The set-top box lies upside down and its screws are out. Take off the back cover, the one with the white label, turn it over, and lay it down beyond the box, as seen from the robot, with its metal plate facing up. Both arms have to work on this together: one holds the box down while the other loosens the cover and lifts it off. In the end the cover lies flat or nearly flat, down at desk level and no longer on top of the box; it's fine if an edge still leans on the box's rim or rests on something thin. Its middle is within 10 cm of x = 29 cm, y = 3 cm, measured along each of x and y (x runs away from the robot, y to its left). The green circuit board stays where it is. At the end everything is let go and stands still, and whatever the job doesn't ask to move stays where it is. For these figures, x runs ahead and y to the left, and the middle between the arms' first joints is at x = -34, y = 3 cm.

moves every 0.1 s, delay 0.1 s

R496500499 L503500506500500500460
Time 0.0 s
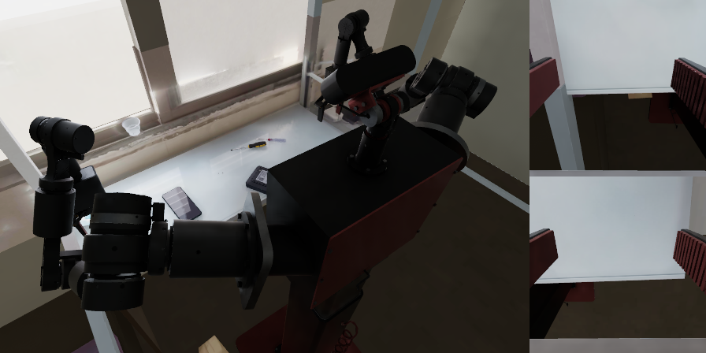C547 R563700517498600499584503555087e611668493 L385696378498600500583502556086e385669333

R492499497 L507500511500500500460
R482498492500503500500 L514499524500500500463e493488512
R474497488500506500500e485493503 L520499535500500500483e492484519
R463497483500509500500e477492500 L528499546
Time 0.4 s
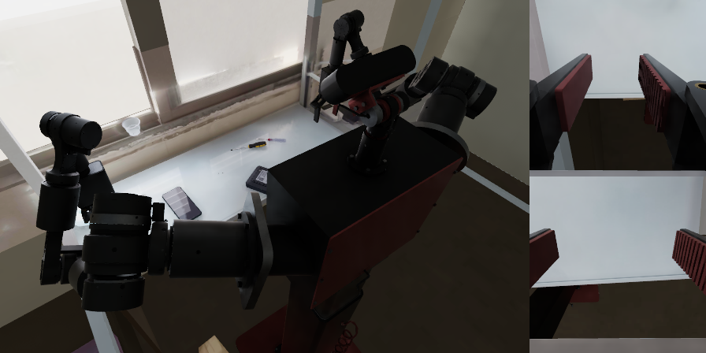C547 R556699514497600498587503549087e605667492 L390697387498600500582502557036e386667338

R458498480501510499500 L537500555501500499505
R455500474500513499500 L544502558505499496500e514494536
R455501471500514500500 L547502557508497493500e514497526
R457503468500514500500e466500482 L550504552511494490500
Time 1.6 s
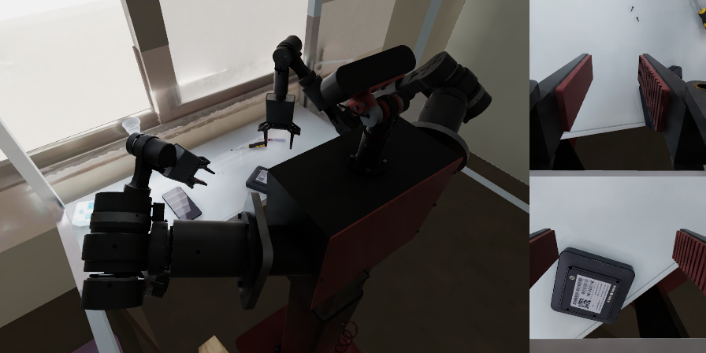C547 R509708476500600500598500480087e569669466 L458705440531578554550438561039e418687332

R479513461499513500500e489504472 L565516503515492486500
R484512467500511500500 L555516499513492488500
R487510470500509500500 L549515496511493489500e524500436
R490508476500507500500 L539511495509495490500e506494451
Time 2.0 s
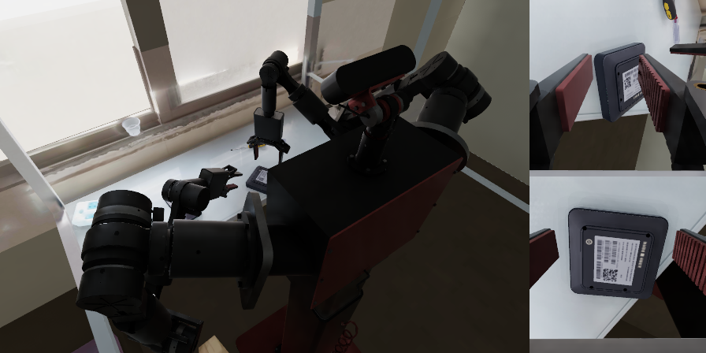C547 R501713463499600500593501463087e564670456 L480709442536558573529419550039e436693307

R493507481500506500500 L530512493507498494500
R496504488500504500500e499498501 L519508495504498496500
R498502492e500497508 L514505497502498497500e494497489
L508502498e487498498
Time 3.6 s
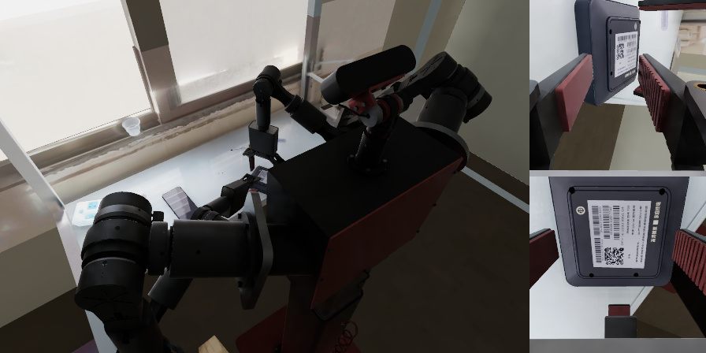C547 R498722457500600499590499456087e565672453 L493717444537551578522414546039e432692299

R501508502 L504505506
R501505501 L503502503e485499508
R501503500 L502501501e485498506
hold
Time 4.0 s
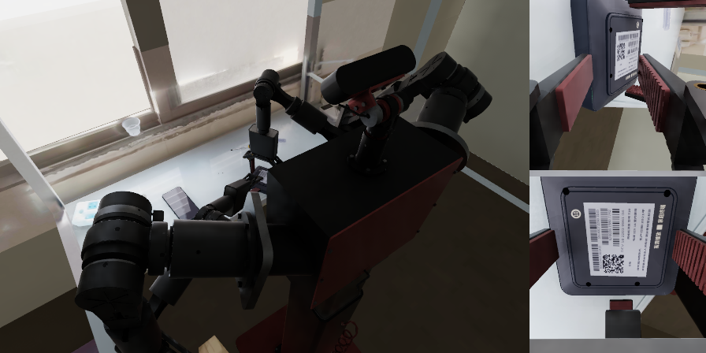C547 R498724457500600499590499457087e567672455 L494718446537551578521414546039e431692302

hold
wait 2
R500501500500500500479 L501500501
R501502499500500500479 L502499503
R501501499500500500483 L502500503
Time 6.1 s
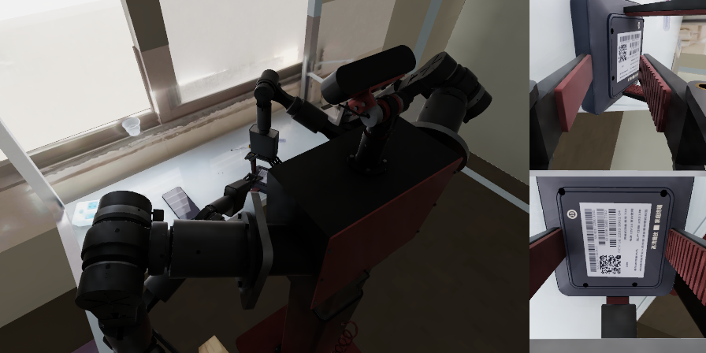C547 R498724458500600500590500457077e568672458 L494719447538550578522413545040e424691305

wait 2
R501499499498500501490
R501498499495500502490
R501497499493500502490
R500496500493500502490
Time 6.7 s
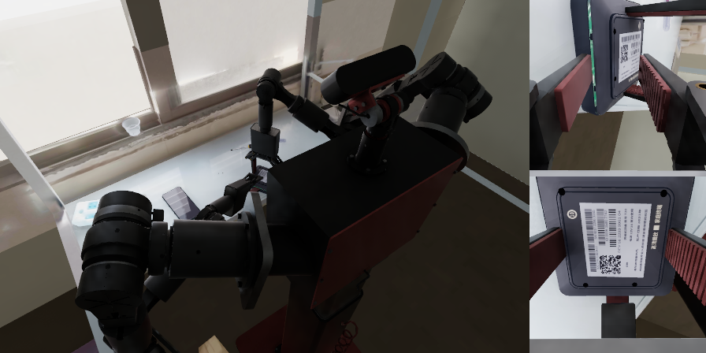C547 R498724458497600494590500456077e569673459 L494719447538550578522413545040e424691305

R500495500494500503490
R501494500495500503490
R501493500497500501490
R500493500
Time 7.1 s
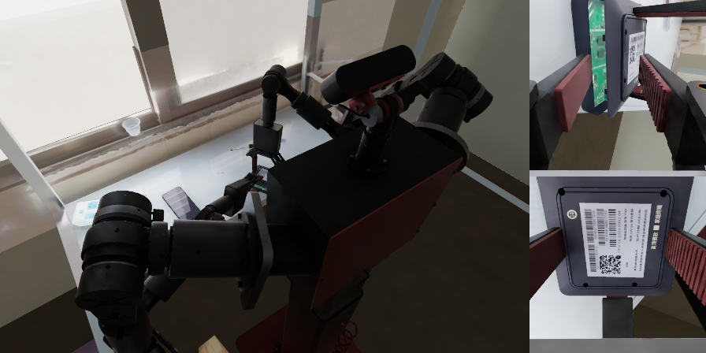C547 R499722458494599487590500456077e571673460 L494719447538550578522413545040e424691305

R500496500
hold
hold
hold
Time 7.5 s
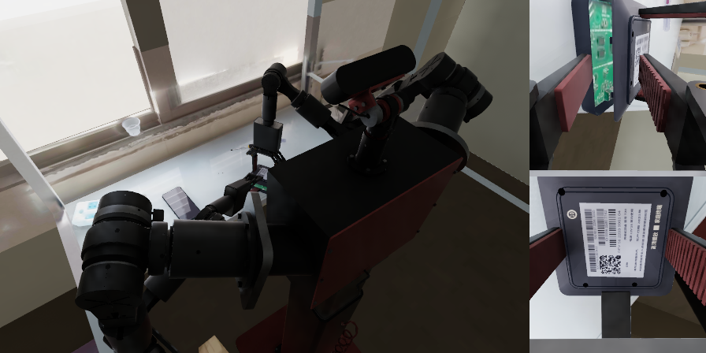C547 R499721458495599487590499457077e570673460 L494719447538550578522413545040e424690304

R500496500 L499496498
R500493500 L497493496502500499500
R498487501499503501490 L496485498505502498500
R497481501498505502490 L494480501506504497500
R493477504497506502490 L491476508507507497500
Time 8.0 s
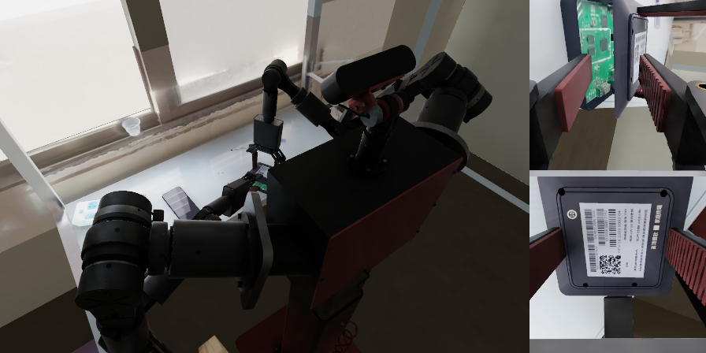C547 R498716458493599486588500453077e568671461 L493714446541545579520410540040e418689305

R489476505496507502490 L488476514507508497500
R484480508496508503490 L483479518507508497500
R482484510496509503490 L480484520507508497500
R483490509496508502490 L480490519506507497500
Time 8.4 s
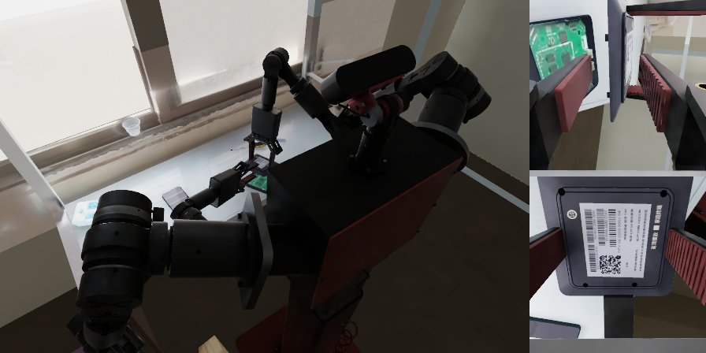C547 R493708461488598482582500443077e565668461 L488704453553533578519406527040e401681311

R484494508497506502490 L482495516505506497500
R489498506498504502490 L488498511504504498500
R493499504499503501490 L491500507503503499500
R497500501 L497500503
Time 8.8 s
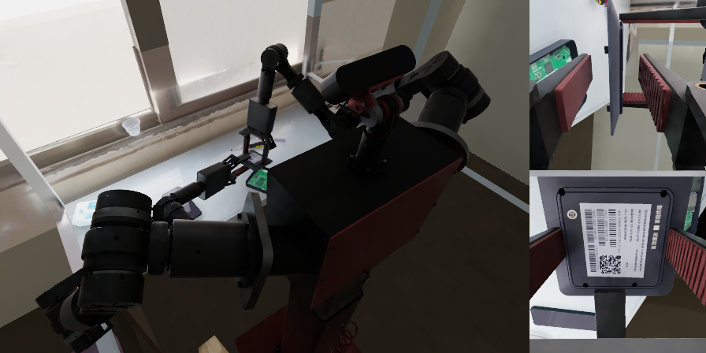C547 R488706464484597479579500438077e563666462 L484703458560526576516403521040e389673318

Re502499505 L498501501
Re502499505
hold
hold
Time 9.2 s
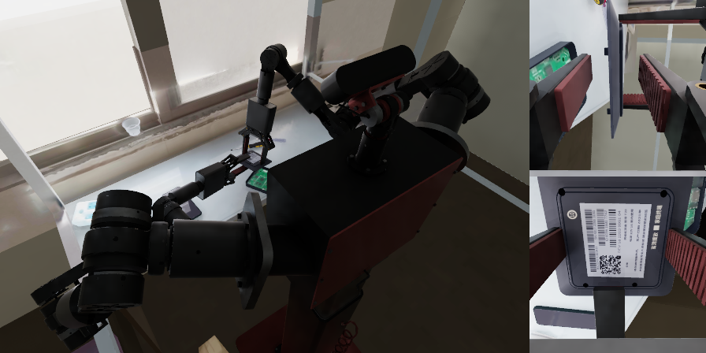C547 R488706463484596479578500438077e563666463 L483703459560526576517403520040e387671319

hold
L500499500499499499470
L500499500499499498470
L500499501499500499479
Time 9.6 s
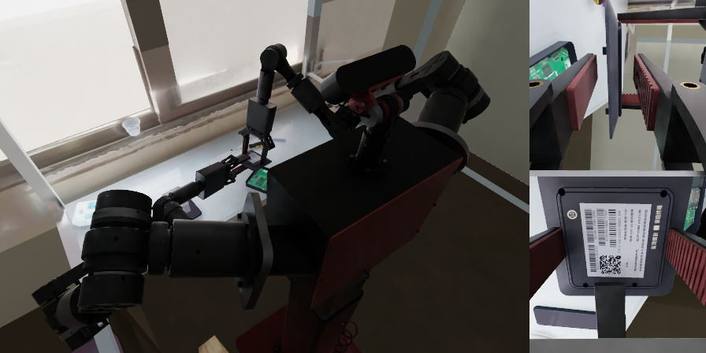C547 R488706463484596479578500438077e563666463 L483703459560526576516403521011e388672320

hold
hold
hold
hold
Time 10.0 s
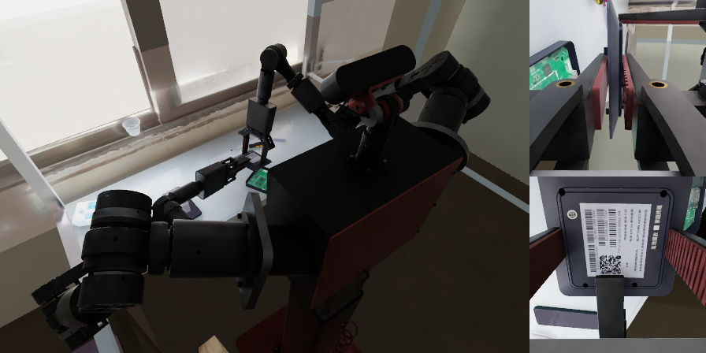C547 R488706463484596479578500438077e563666463 L483703459560526576515403521011e388671320

R500499500500500500514
R500499501500500500509
R504488504500500500507 L497499501501500501500
R507476507 L494497503502500503500
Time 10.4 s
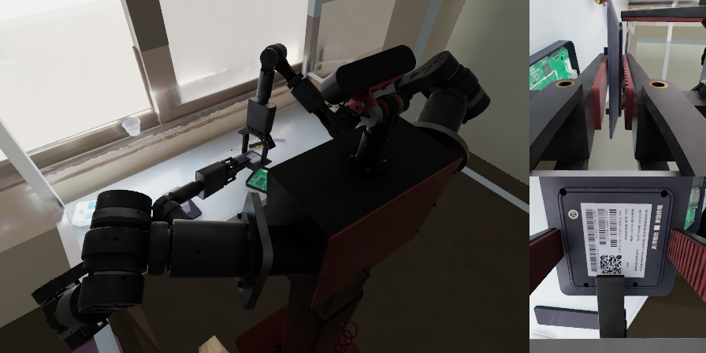C547 R489705464484597479578499438083e563665464 L483703459560526576515404521011e387671320

R514467513 L489494506508503512500
R521463518 L485492508514505521500
R530471524 L477490512522509532500
R535479527 L472488515528512541500
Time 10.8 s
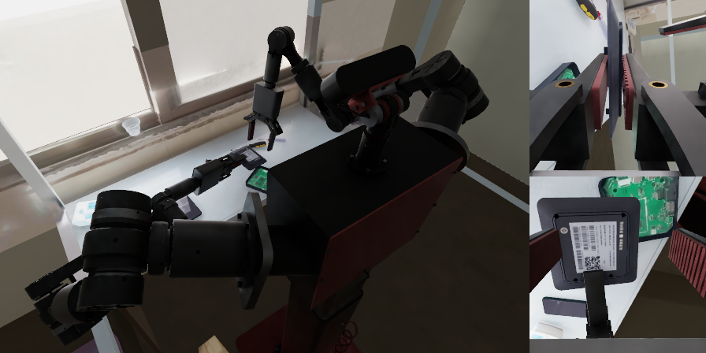C547 R497691470484596479578500438083e563661469 L478700462558527576544410499011e383666323

R534490524 L468488517530514546500
R530496520 L468489517530514548500
R521500513 L466491518530515548500
R513501509e514501514 L466493518530516548500
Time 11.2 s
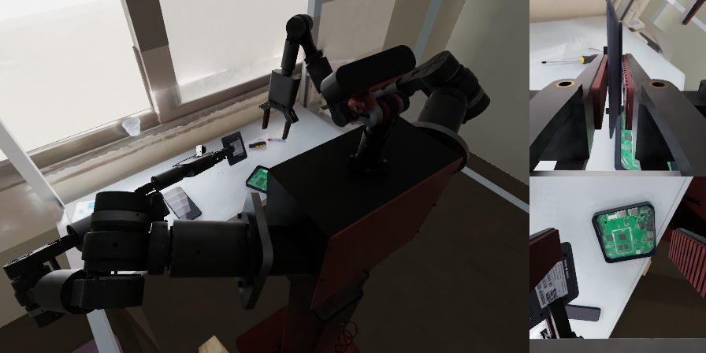C547 R509688478484596479578500437083e568662476 L465695469556530578582468453011e376656328

R506501504e511499513 L465497518530516549500
R503500503 L466501518529516548500
L468507517528516547500
L468511517527516547500
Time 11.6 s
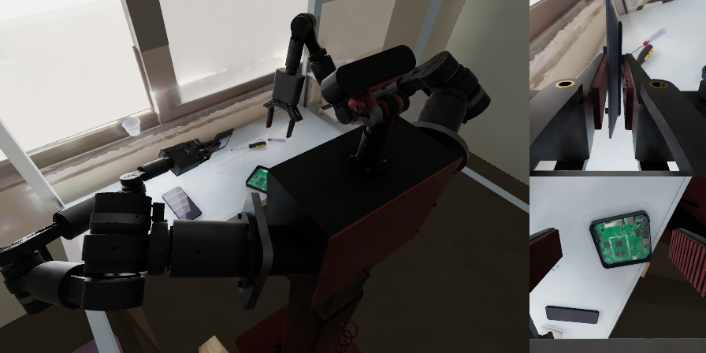C547 R511688479484596479578500438083e571662479 L451696477553532579561551439011e374653331

L473519514524514542500
Re507498509 L476525513522513538500
Re508497510 L484530509517511531500e515520503
L489531506514509526500e515518503
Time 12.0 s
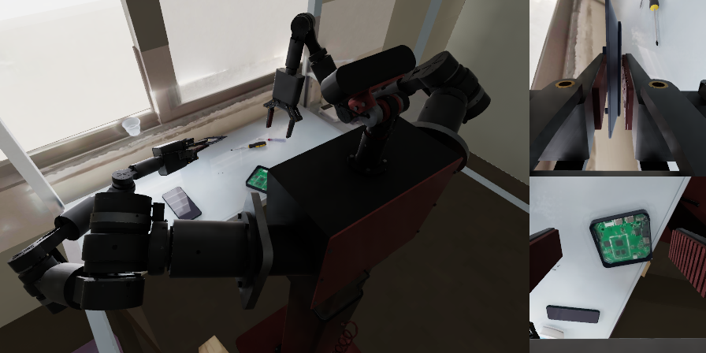C547 R511688479484596479578500438083e572661480 L441705483549534580506591458011e379659331

L492528504510507518500
L496526502507505513500
L498522501504503508500
Re507497509 L500519501502501503500
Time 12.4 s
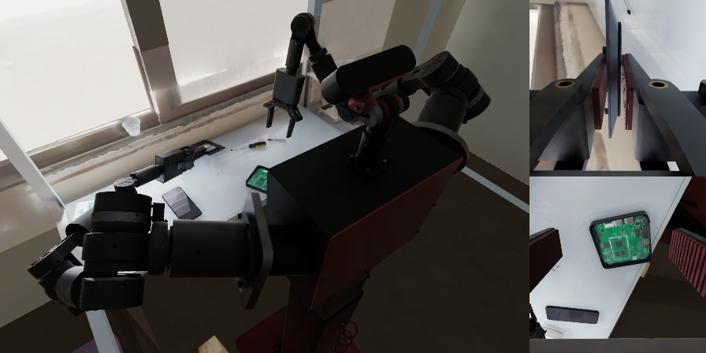C547 R511688479484596479578500438083e574661482 L439715484549534580483594470011e384666332

Re508496511 L500515501
L500513500
L500508500
L501505500
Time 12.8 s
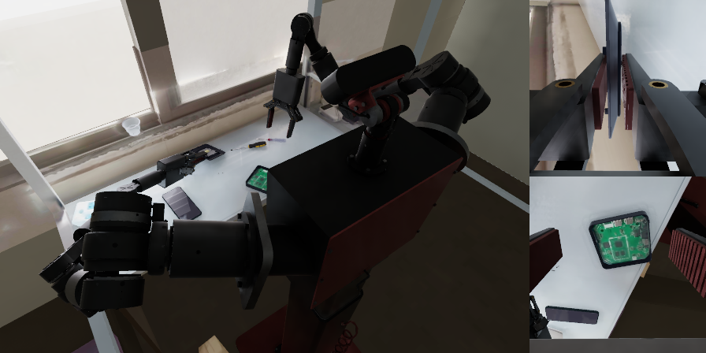C547 R511688479484596479578500438083e576660484 L439720484549534580482594471011e387669332

L501502500
Re504498505
Re504498505
hold
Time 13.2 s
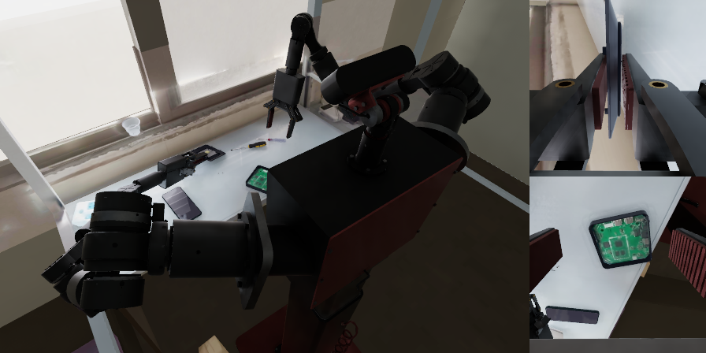C547 R511688479484596479578500438083e576660485 L439720484549534580482594471011e388670332

hold
hold
L501499501497500502514
L501498502494501503514
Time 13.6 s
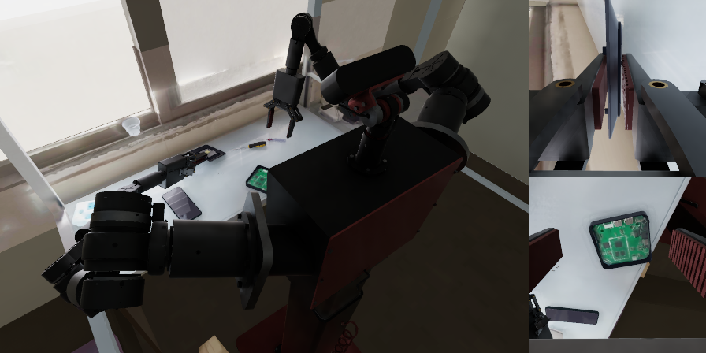C547 R511688479484596479578500438083e576660485 L439722484549536580482593468013e386666334

L500498503492501507519
L499500504489500508511
L497501499490501509507
L493501496491502509500
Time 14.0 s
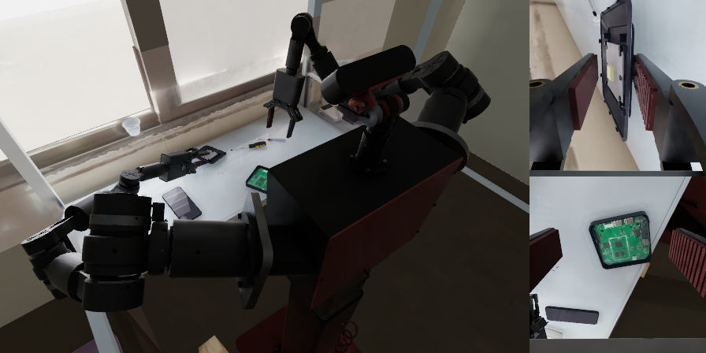C547 R511688479484596479578500438083e576660485 L440722484545551573475586455030e378653341

L492502491494501506500
L490499490498501504500
L489498484
L488495481
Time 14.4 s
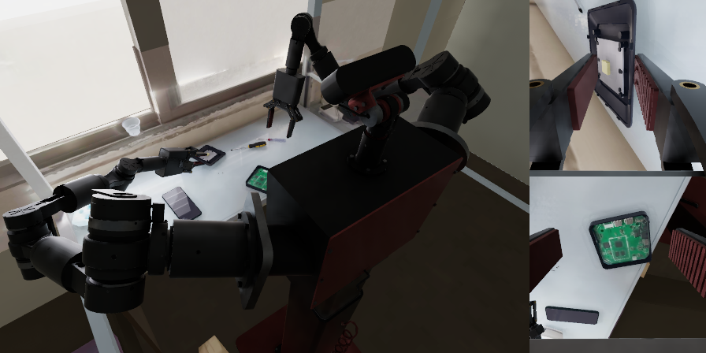C547 R511688479484596479578500438083e576660485 L437721480543558570470582451030e372641344

L487487479500500500506
L486480479500500500506
L487477481500500501510
L489476484500500501508
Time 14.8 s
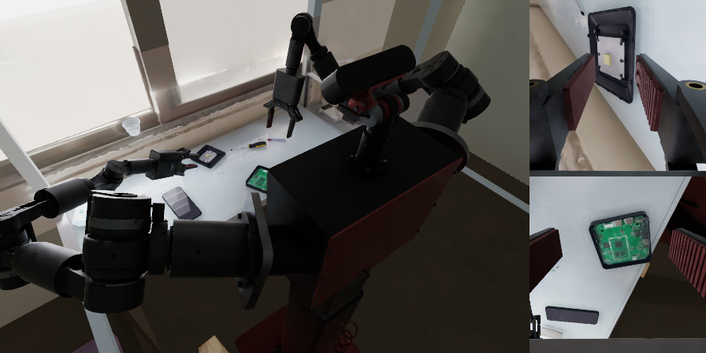C547 R511688479484596479578500438083e576660485 L432715472543558569470582451036e368635337

L492481489500500500506
L494487492
L497494496
L499499499
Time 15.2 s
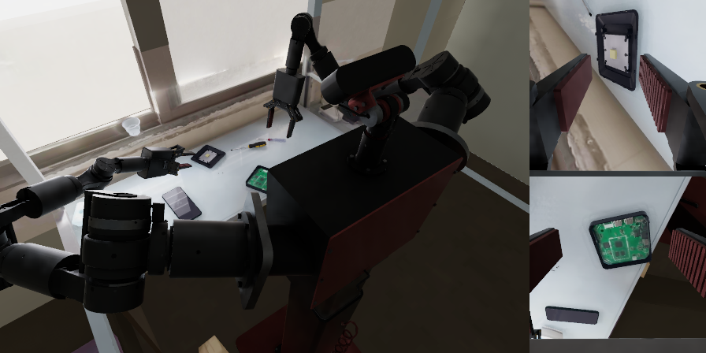C547 R511688479484596479578500438083e576660485 L429709468543558569469581451040e365630333

hold
hold
hold
hold
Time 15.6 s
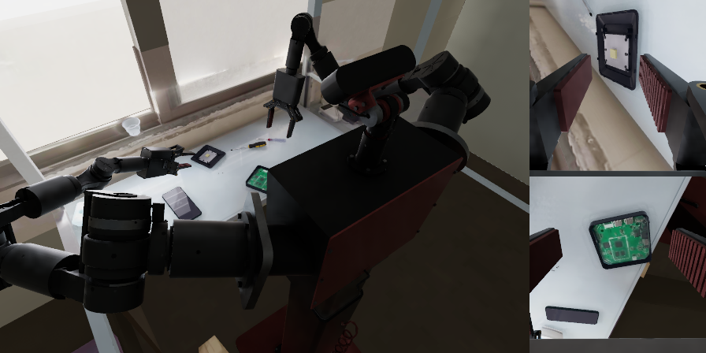C547 R511688479484596479578500438083e576660485 L429709468543558569469581451040e365630332

hold
hold
hold
hold
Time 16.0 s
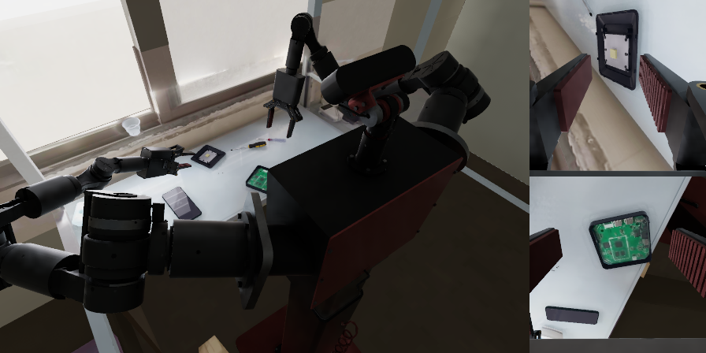C547 R511688479484596479578500438083e576660485 L429709468543558569469581451040e365630332

hold
hold
hold
hold
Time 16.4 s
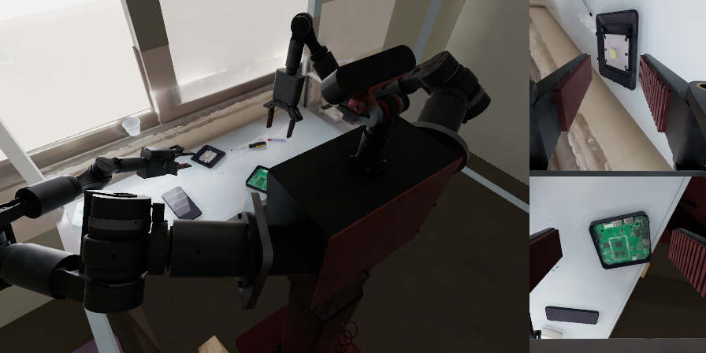C547 R511688479484596479578500438083e576660485 L429709468543558569469581451040e365630332

done
